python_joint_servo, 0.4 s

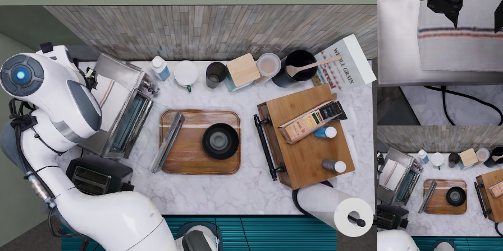R joints 18 28 15 -67 -4 105 -31, 645 376 348, 10 18 -98, -88 47 0, 36. Camera 516 53 1063, 3 0 -100, 0 -100 0
arm.servo_j([0.307, 0.482, 0.267, -1.164, -0.066, 1.829, -0.539])
arm.gripper.move(0.036)

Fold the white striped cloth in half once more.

arm.servo_j([0.287, 0.641, 0.256, -1.034, -0.084, 1.853, -0.586])
